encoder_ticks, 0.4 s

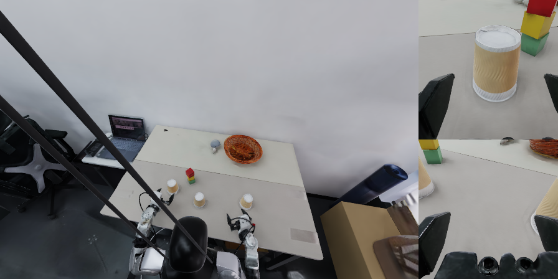R joints 22 -31 -27 -41 35 31 25, 246 -200 69, 90 33 -27, 35 -94 0, 81. L joints -8 30 15 -25 -30 41 -16, 342 192 72, 92 -30 -26, -31 -95 0, 82. Camera -91 -56 980, 70 2 -72, 5 -100 2
2293,1698,1744,1577,2450,2403,2334,81,1959,2391,2214,1764,1702,2517,1860,82

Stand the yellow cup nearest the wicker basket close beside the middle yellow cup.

2199,1618,1636,1821,2478,2375,2413,82,1959,2391,2214,1764,1702,2517,1860,82
